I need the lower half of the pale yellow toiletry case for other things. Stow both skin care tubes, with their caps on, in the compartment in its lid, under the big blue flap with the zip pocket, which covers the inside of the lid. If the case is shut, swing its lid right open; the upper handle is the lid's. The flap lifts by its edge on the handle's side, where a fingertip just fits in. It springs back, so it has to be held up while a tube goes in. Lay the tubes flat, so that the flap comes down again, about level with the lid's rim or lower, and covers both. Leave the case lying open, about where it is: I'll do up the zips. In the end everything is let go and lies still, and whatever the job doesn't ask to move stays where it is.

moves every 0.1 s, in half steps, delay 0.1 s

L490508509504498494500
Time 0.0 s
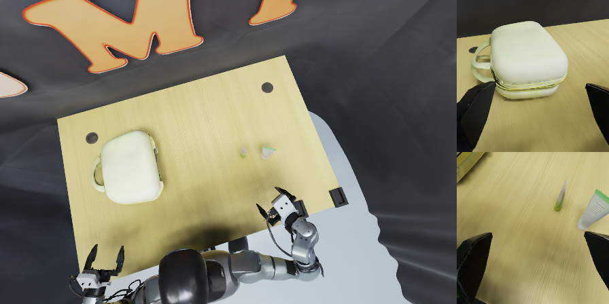C578 R536698252447560560577504564082e563692194 L403697211506528596600498494082e420719159

L481516519507496489500
L456538541515488476500
L435556559520482464500
L421572576526476450500e526550563
L417580583526472443500e524542574
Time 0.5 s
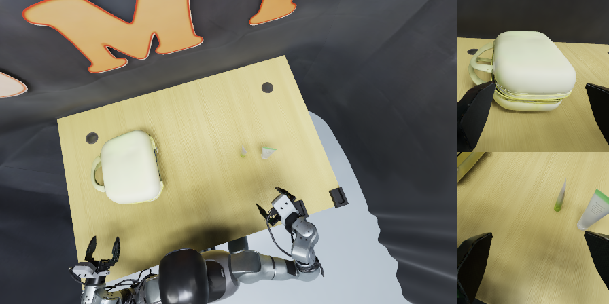C578 R536698252447560560577504564082e563692194 L392706220501512599597476502082e423726168

L422578584525470435500
L426572584523468434500
L430570577515466430500
L437566573511468429500
L446558561506470427500
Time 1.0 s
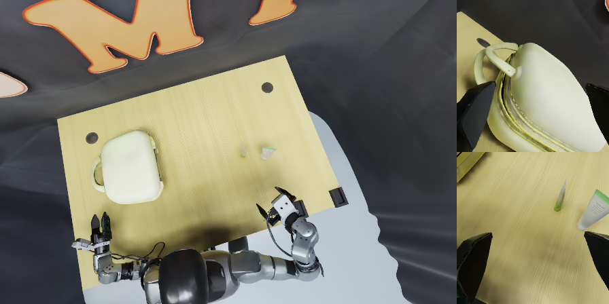C578 R536698252447560560577504564082e563692194 L376722239478499598568428514082e426730188

L453554557501474424500
L467544548496480422486
L478538543492484421486
L488526529490488430475
L498520521491492438482
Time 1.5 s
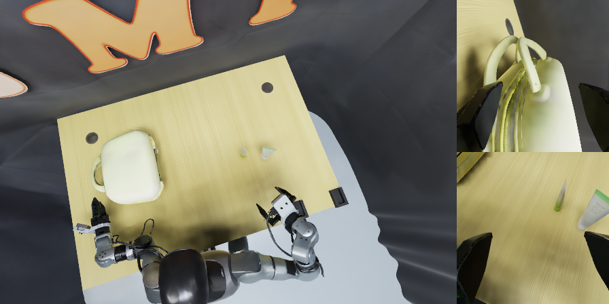C578 R536698252447560560577504564082e563692194 L369732249466518592513404523061e423722205

L502514512490496457485
L502500512498500473493
L499488511501500491500
L499482511
L499482509
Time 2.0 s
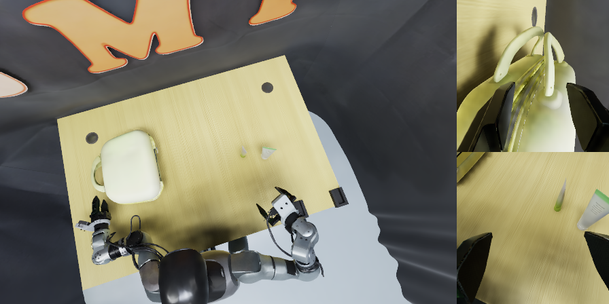C578 R536698252447560560577504564082e563692194 L369736250469530590490405529046e421716210

L499482509
L499480509504502505500
L501484508
L499490504
L498494501
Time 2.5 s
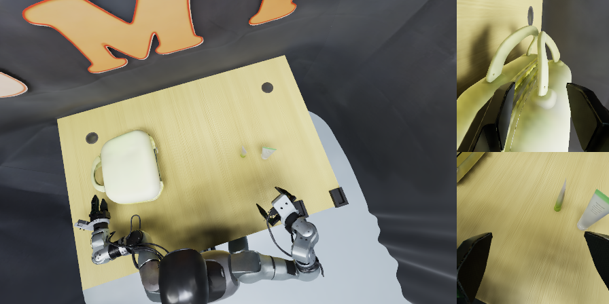C578 R536698252447560560577504564082e563692194 L369734251469529591492404527046e420716210

hold
hold
L496502514500504500495
L492508528500508500495
L486516549499512498489
L483524560497514499491
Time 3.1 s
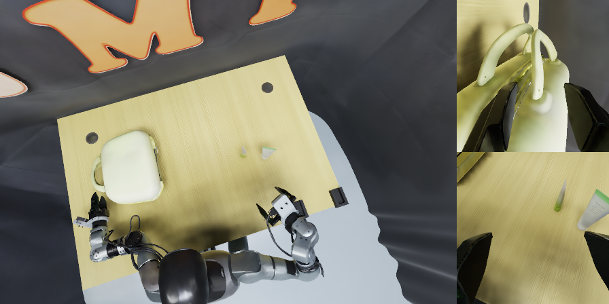C578 R536698252447560560577504564082e563692194 L368734255473527592493404526038e418715209

L490526554497514497492
L496528541495510497500
L505504523498506507500
L508478512502502518500
L511436503507500536500
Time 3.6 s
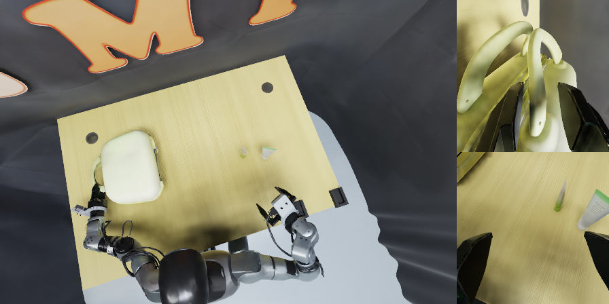C578 R536698252447560560577504564082e563692194 L367735264479527594499404528030e414712206

L513406500511500549500
L522388503516504556500
L529384505516506556500
L537390509515506554500
L543396509513506555500
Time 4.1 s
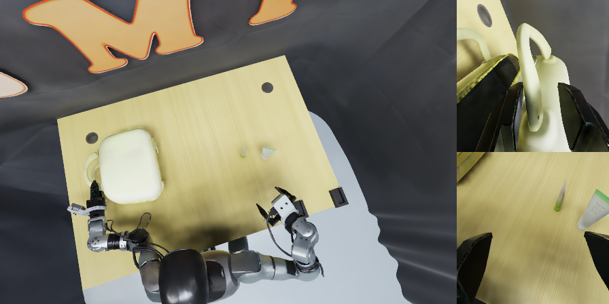C578 R536698252447560560577504564082e563692194 L373716266475512596534408521030e422716212

L536416507512506544500
L529438505508506533500
L515468501505502515500
L506482500504500507500e499508492
L499492498e497508490
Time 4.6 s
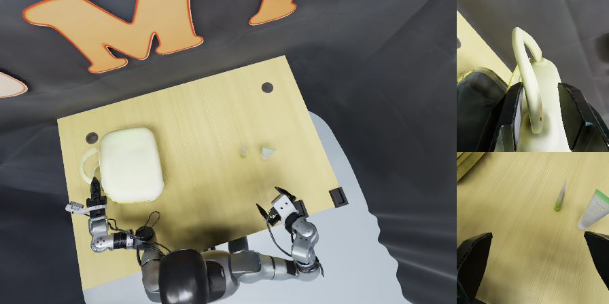C578 R536698252447560560577504564082e563692194 L378705267477503597553417515030e425717213

L499494498
L497494499
L497496499
L497496499
L497496499
L497498499
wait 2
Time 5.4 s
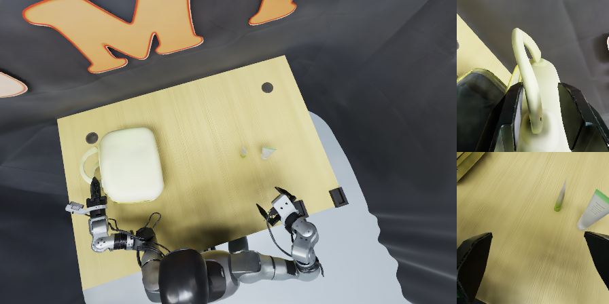C578 R536698252447560560577504564082e563692195 L378704267477501597554417514030e425718212

hold
hold
R487500512505496509500 L511486503501502508500
R476500524509492516500 L523474505499504517500
R450502547515484533500 L550446511501510535500
R432506562518480545500e486554536 L575428518503516547500
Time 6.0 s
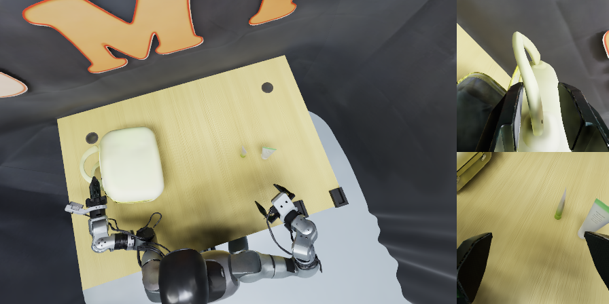C578 R532697257440550562574506567082e562697199 L381700268479499598562422513030e425718212

R417506569513482553500e479558547 L596420524503520556500
R411506568507484554500 L605424525502522558500
R404500568499488555500 L614436529499522557500e497496503
R406504568492492553500 L619444529497522556500
R403500565481494552500 L621458531494522552505
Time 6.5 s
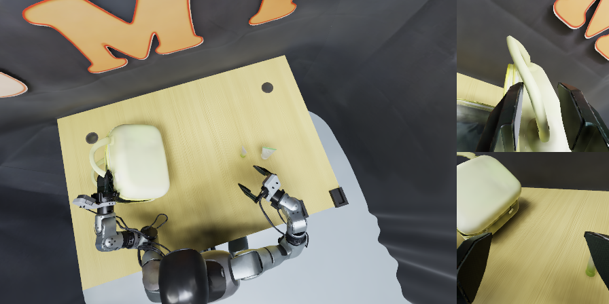C578 R514697274421516560561530573082e555709212 L404683273497491600590456499030e426717214

R402500563476494550500 L621470531491520549505
R401494557466492544500 L621488531486518547500
R402494554460490540500 L621500531483518545500
R401490546452486534500 L617518532479514545500e514474525
R406490541446484528500 L612528534478512543500e519472527
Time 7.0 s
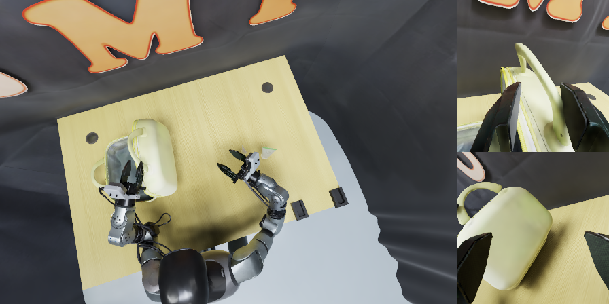C578 R494696289417502556543566562082e541714229 L432676280516500599598491484035e429712219

R416484527443480520474 L612542534475510540500
R425484516444478516474 L607550533473508540500
R442484504457482511473 L596560532473504540500
R457484497470486510486e443480533 L586570533470500539500
R477482493487490506493 L583574530472500536500
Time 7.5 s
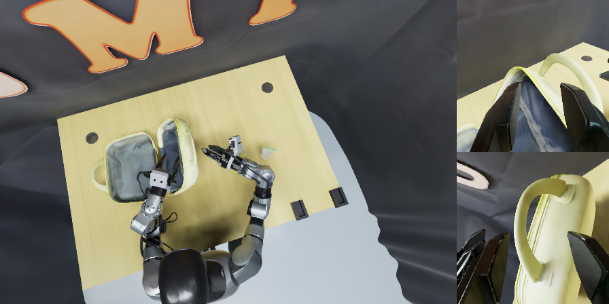C578 R479695294412512545530589534045e530708240 L460686286525523594594517471035e436706225

R491480492499494504500 L574572527473496534500
R498482492506496500500 L547558521481494525500
R491478492509496501500 L526540517487494517500e515486508
R491478490509494501500 L502516512494492508500e497490503
R491478492507496502500 L502504506
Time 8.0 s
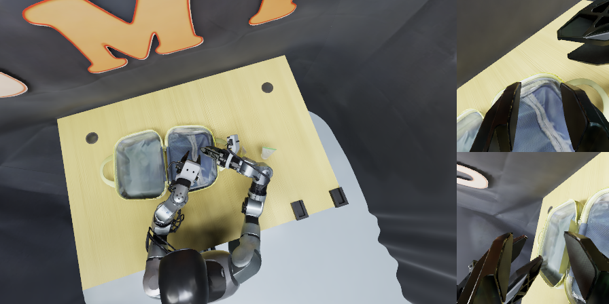C578 R479695294411513544529590532045e526708242 L472697290519540589589530467035e443704228

R491480492507496502500 L495498504
R494484494505496503500 L491494505
R494490496 L491494505
R497496497 L491494505
L492494502
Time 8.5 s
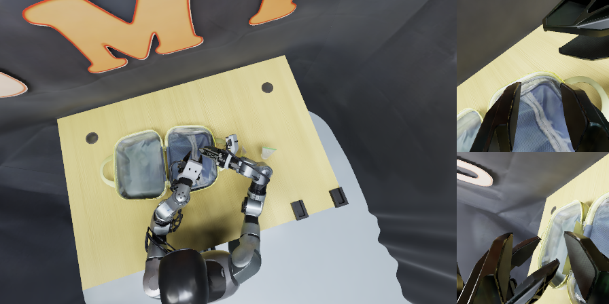C578 R478693293410511543527590535045e525707242 L472698290519541589590530467035e443703228

L494496502
L496498501
hold
hold
hold
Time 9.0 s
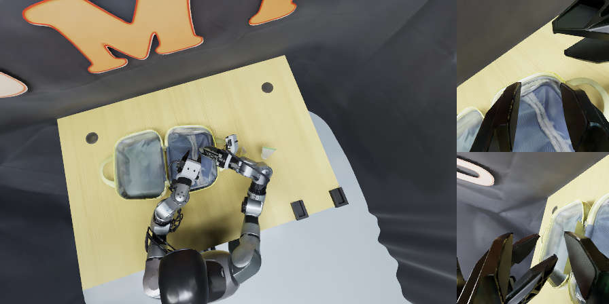C578 R478693293410510542527590535044e525708242 L471697290518541590590530469035e441704227

hold
R504514507506506492507 L485506500500498500493
R507526510510512486507 L468512500499498498493
R514546517519518473513 L430528499499494492483
R517558520521522468509 L401540498498492488487
R519564521523524461505 L382546493496488487489
R521564521525522459500 L381542490493488485495
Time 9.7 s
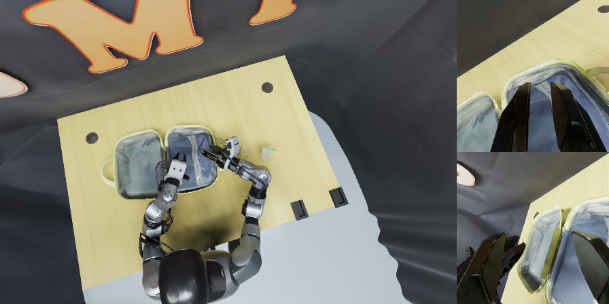C578 R481702295418520553546579541059e527711239 L453705290512543590593525475015e431707222

R523562518524518457500e528520476 L377544485489484485500e422508445
R524564515522516457500e530516476 L372544482485480486500e430498447
R523562514521512455500 L373550478478476484500
R523560512520510456500 L374552473476472483500
R530560514519510454500 L368556467471466482500
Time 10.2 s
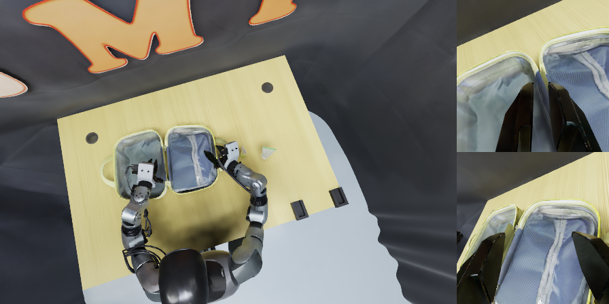C578 R486716298432535565571554545059e531715234 L424716286501554584598515490013e417708213

R529562512518510452500 L366558461467460481500
R531560511518508452500 L368568454462454479500
R531560511516506453500 L370574447459450477500
R533560511516506453500 L385586449462452481500
R533560511516506451500 L398598451465454484500
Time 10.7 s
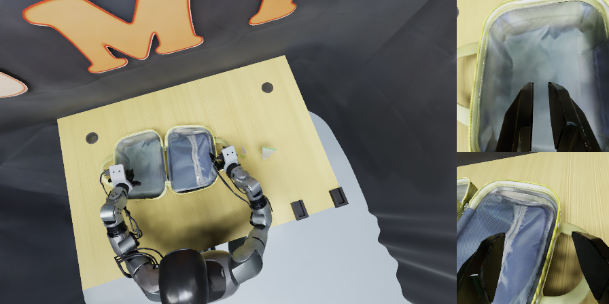C578 R492730300449548571586521547059e535716232 L396730277486576564598501521013e413705210

R528548508514506460500 L433604469478470490500
R526534509511506469500 L462602487491484497500
R519516507507504483500 L469572489
R514504506506504492500 L460542479
R514500506503504497500 L453514471
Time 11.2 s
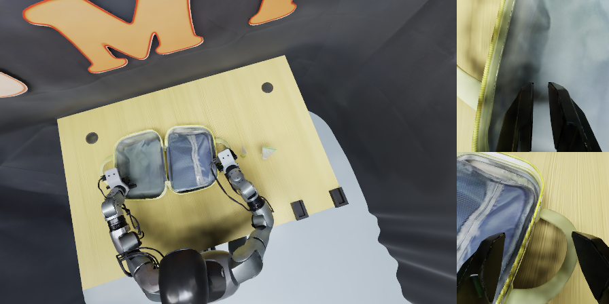C578 R494737300459553574588502547059e536716230 L386749273482582554594499533013e413705210

R513500506503504497500 L452506467
R512500505 L454502467
R513500506503504497500 L454502467
R509498503 L448504462497496505500
R505498503 L452504463496496506500
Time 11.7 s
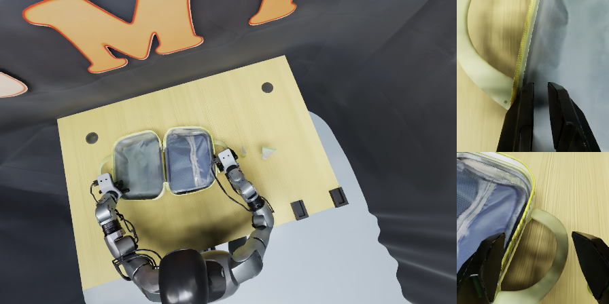C578 R495737301461553575589500546059e536716230 L379749268483581556595497532012e411704207

R505498503 L473488475495498504500
L483470480495496504500
L499436492501498504517
L514406506510502505517
L545396523528522502540
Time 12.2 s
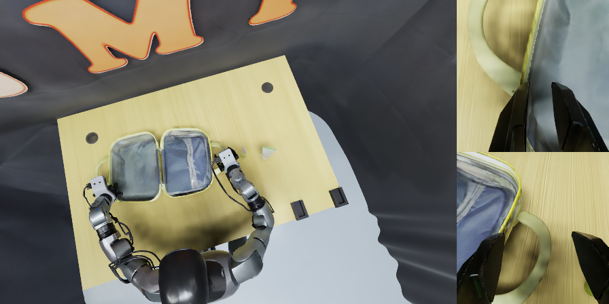C578 R496737301461553575589500546059e536716230 L377740266480580556595500533027e408702204

L575400537539540498534
L592422540542544495540
L596438539538538494525
L578458528529526493512
L557470522522516495500e511526501
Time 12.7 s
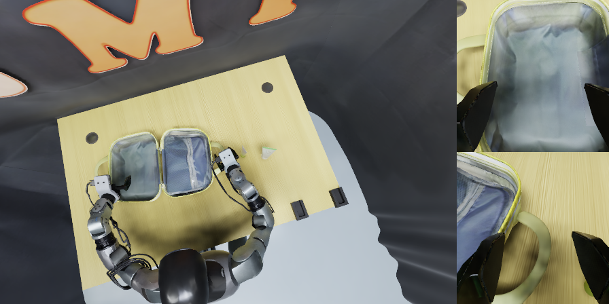C578 R496737301461553575589500546059e536716230 L395726273501564577600492505081e407704199

L528482510512506498500e507518502
L507490502
L492496494
L492498494
L494498496
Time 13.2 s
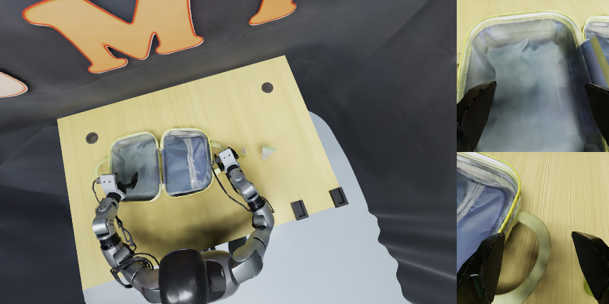C578 R496737301461553575589500546059e536716230 L399723275504560580600491502081e408707199

L494500496
L495500497
L497500497
hold
hold
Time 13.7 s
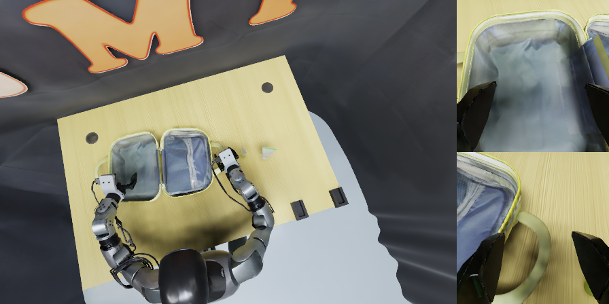C578 R496737301461553575589500546059e536716230 L398723274503560580600491503081e408707199

hold
hold
L503500503e501498502
L512500513503502501500e502500506
L526502523505504503500e506502513
L543500537508506504500e511504520
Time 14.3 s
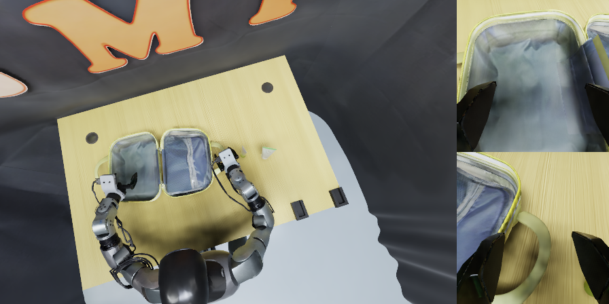C578 R496737301461553575589500546059e536716230 L399723276503559581600493502081e408707200

L561500548508506506500e515506527
L576498555510506505500e517504532
L590498557512506505500e522504535
L600496556512506505500e524504536
L611496551511504503500e527504540
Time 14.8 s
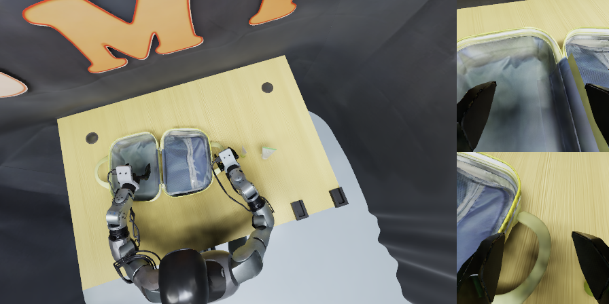C578 R496737301461553575589500546059e536716230 L415723287504553585600497498081e412708206

L616494543511502501500e530502541
L620496533508500499500e534500542
L619498525e536496541
L615504512502496499500e536494541
L607508499498494501500e537492538
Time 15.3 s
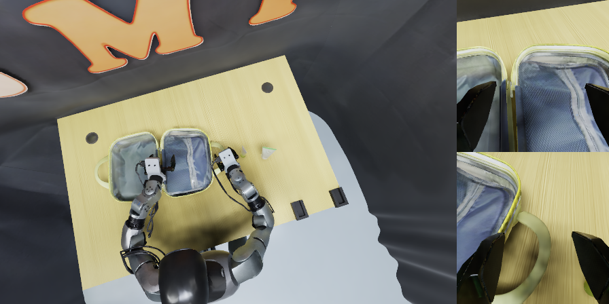C578 R496737301461553575589500546059e536716230 L440722294503548588600498498081e419708215

L599514489494492502500e539492536
L589516482490490503500e538490534
L574520474489490506500e534490529
L560522470488490508500e531490524
L547520470490492509500e528490521
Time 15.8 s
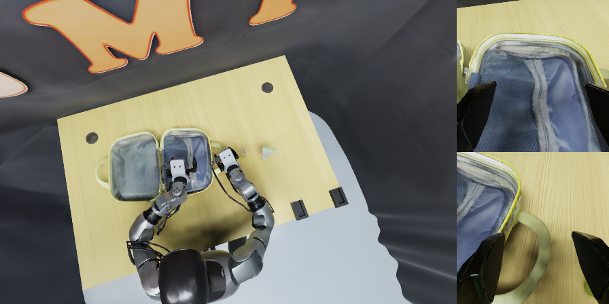C578 R496737301461553575589500546059e536716230 L458726290495554584600501505081e426706221

L538516475490492509500e524492517
L527512479494494506500e521494512
L519506488495496504500e513496508
L509500495e508496504
L508496499
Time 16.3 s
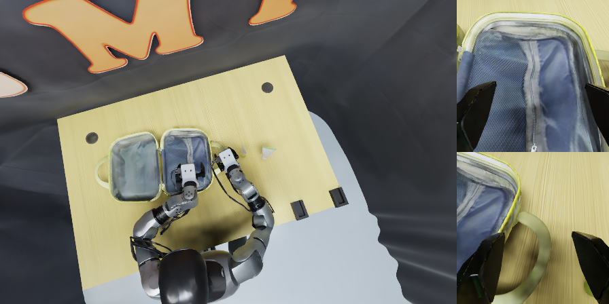C578 R496737301461553575589500546059e536716230 L463729285489558580599506509081e430705224

L505494503
L505494503
L505494503
L505496503
L503496501
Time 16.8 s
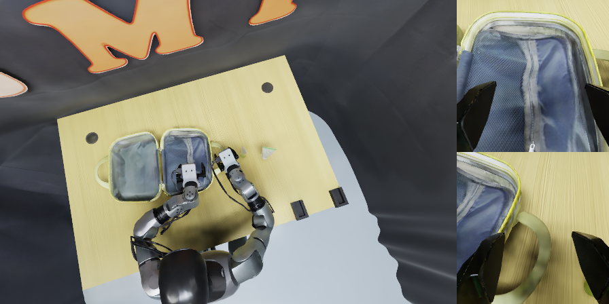C578 R496737301461553575589500546059e536717230 L463729285489558581599506509081e430704224

L503498501
hold
hold
R514512506495526497485 L510530518492498501500
R531524513489552497485 L518560536481494500500
R525550513472542490491 L513586534472490498500
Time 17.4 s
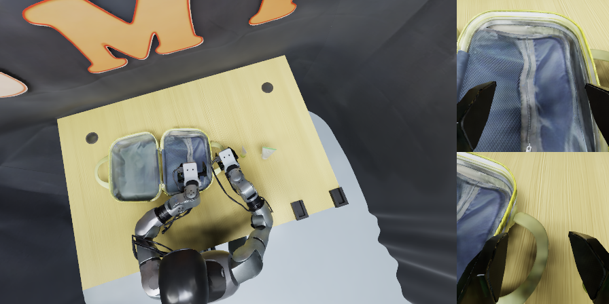C578 R498738302472554579594500533045e533716232 L467732288490562578599505509081e434705225

R516572510458520486500 L496596520468488500500
R506588504449504485500 L490592507470490503500e554514504
R499598498445500486500 L488580502473494509500e558508503
R502586493452500488500 L484560501481496514500
R510572493463500489500 L480550496485500518500
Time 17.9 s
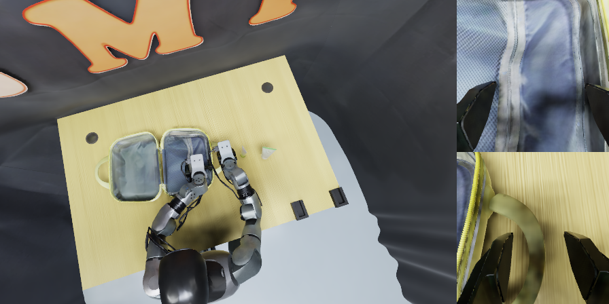C578 R499751305484578560597501525044e524712239 L467750291483576563598510515081e446706227

R517548493479500492500 L482528497492500515500
R520528496490500495500 L480518498497502509500
R514512498 L482510497500502506500
R511504501 L484506497
R506504498 L491500497
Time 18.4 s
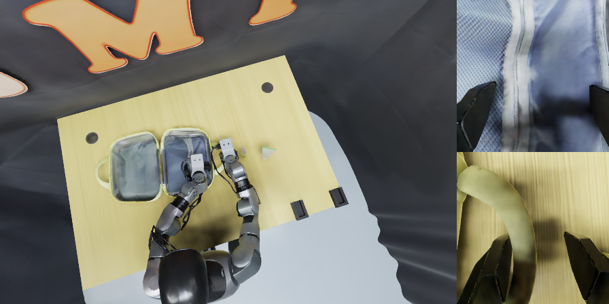C578 R501757305485583553597502524044e521708242 L465753291480577561598515513081e449705227

R506504498 L491492497
R506504498 L491480499498500507500
R506504498 L493466498498500507500
R506504498 L491446499501500516500
R506504498 L491432499504500526500
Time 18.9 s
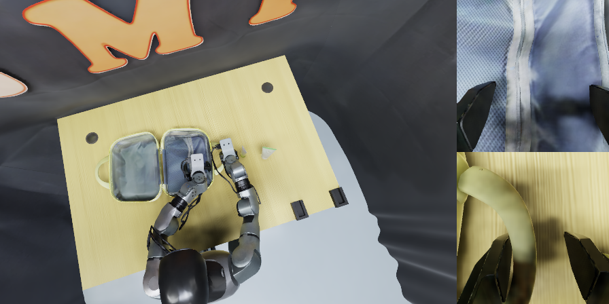C578 R501757305485583553597502525044e521708242 L465747291479576562598518512082e447704228

R506504498 L485420499512502532500
R506504498 L480416496517502532500
R506504498 L472410496522512522500e457500497
R506502498 L462408500524518515500e439500492
R504502499 L450408501524522503500
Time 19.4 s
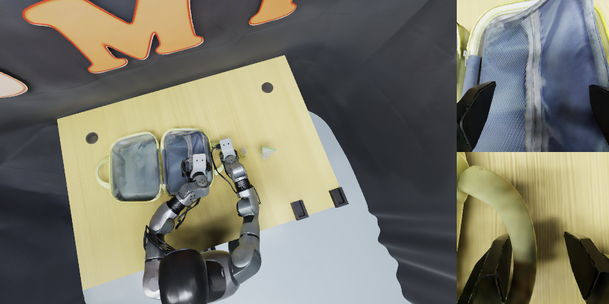C578 R501757305485583553597501526044e521708242 L464729291475563573595530507082e441700228

R504502499 L441412498519520494500
R497498497 L427422496511516482500
R490492495 L418432493506516479500
R489474493509500501500 L409444491503510478500
R487456492519498507500 L404456489501506477500
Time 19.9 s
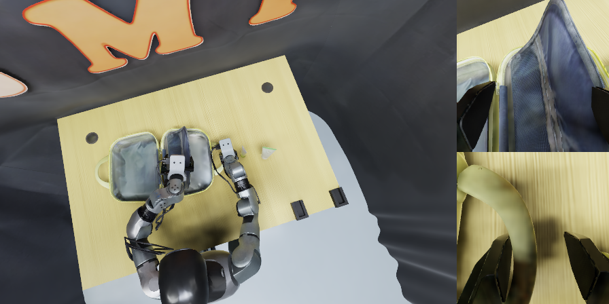C578 R501756304487583554597499525044e522710240 L450710291495556583599516496082e424696223

R488426487535498512500 L410474487499502477500e450500461
R489400485547500516500 L420488486499500477500e461510464
R508394479566510517500 L440498490499500484500
R523398474579520519500 L449498493499498490500
R542434468581530516500 L475502495
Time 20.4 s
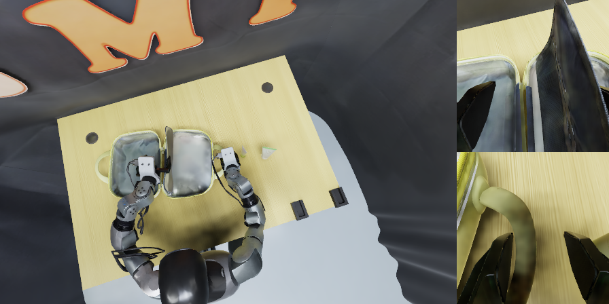C578 R505745297488562578598496518044e529721227 L434706289504556583600500495082e415695216

R552456473578536515500 L487502498
R558488479568538508508 L491504499
R555510482561534506508e473528416 L491504499e505512503
R539516490545524504512e469518449 L491504499e506514504
R530516490532518500508 L489504497
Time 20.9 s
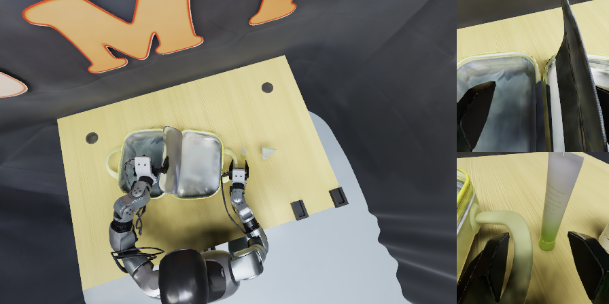C578 R517747292509522597600499491056e532730206 L435705289508556583600497493082e415695216

R522506495516510499500 L482504497499494504500
R517510493504508501500 L485504499499494504500
R514512491498506501500 L485504500499494503500
R514514491496506499500 L487504500
R514514491496506499500 L489504499
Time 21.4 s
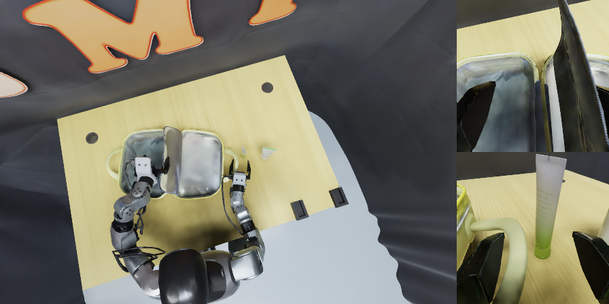C578 R517746292510513599599500489060e529731204 L435705289507556583600498493082e415696216

R514514491496506499500 L489502499
R514516491496506499500 L492502501
R514516491494506500500 L492502501
R514516491494506500500 L492502501
R514516491494506500500 L492502501
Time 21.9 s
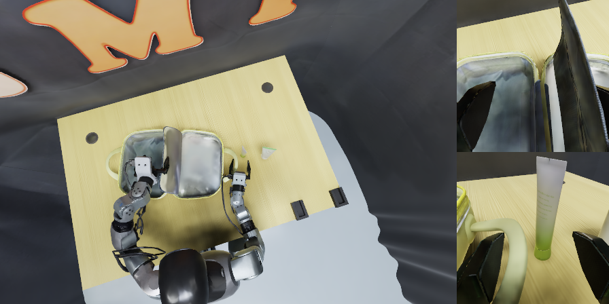C578 R517746293511512599599500489060e529731204 L434705289507556583600498493082e415696216

R514516491494506500500 L492502501
R516516491494506500500 L492502501
R514514491494506502500 L492502501
R514514491496506501500 L492502501
R514514491496506501500 L492502501
R514516491494506500500 L492502501
R514516491494504500500 L492502501
R514516491494504500500 L494502500
R499504498480500502500 L492502501
R487496506463494503500 L494502500
R475508502439486505477 L496502499
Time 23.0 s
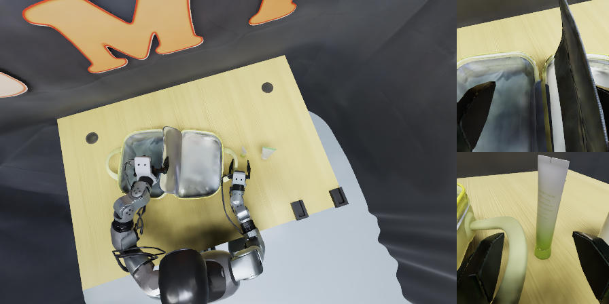C578 R517746293510521597600498490060e529730207 L433705289505556583600498494082e415696216

R465520496427482509477
R467530489424480505482
R469534487426476505493 L504502499
R464528493440476504500 L506502500
R460524498453480504500 L508502499
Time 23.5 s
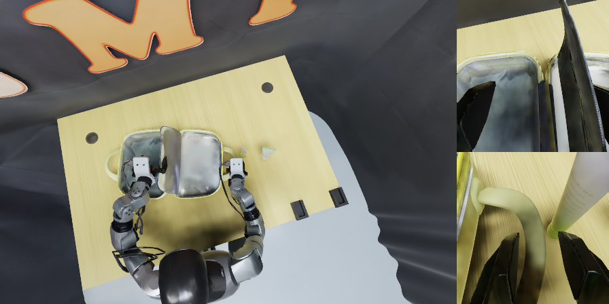C578 R512750294499566575600496504034e529725222 L432706289503556583600500497082e415696216

R448514508475482506500 L508500499
R441504519490482507500 L511500501
R435500525498480507500 L509498501
R428494531502480508500 L509498501
R431492528503482510500 L506498500
